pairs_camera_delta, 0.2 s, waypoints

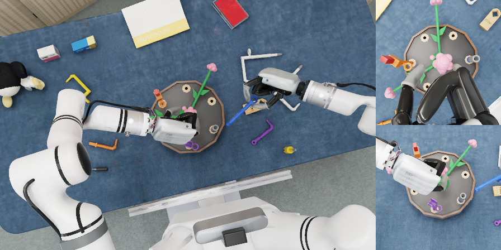R 179 -62 795, -70 69 19, -69 -72 9, 10, tips -19 104 110, -36 115 135, -30 83 79, -44 83 63, -60 81 54. L -5 -29 794, 16 -30 94, 86 51 1, 46, tips 20 92 128, 41 132 142, 32 81 77, 43 81 61, 56 86 48. Camera 1008, 0 -10 -99

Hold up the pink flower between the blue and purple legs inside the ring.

R: position x=-10 y=+7 z=+4 rotation rx=+0.2 ry=+0.1 rz=+0.1 grip=-10 thumb thumb_x=+0 thumb_y=+0 thumb_z=+0 index index_x=+0 index_y=+0 index_z=+0 | L: position x=+0 y=+2 z=+1 rotation rx=-0.2 ry=+0.0 rz=+0.1 grip=+6 thumb thumb_x=+0 thumb_y=+1 thumb_z=-1 index index_x=+0 index_y=+0 index_z=+0
